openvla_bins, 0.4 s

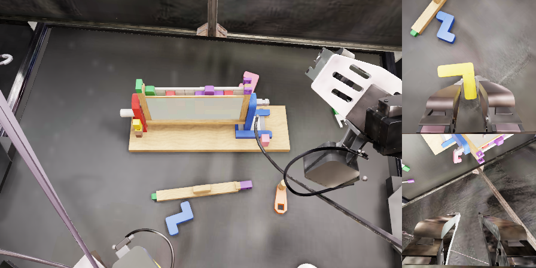R 176 -91 482, -16 -45 88, -87 -36 -34, 27. L -97 245 596, 36 6 93, 66 69 -30, 14. Camera 699, -1 -43 -90

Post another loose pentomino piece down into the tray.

128 128 128 128 128 128 97 128 128 128 128 129 128 0
